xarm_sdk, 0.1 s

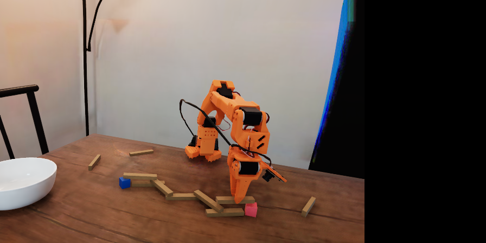R 235 109 41, 1 -2 -100, -92 -39 0, 11. Camera 635 88 275, -94 -23 -24, -26 96 8
arm.set_servo_cartesian([235.2, 108.8, 41.0, -179.8, -1.0, -67.1])
arm.set_gripper_position(85)

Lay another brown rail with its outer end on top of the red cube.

arm.set_servo_cartesian([233.2, 109.3, 34.2, -179.8, -1.0, -67.1])
arm.set_gripper_position(45)
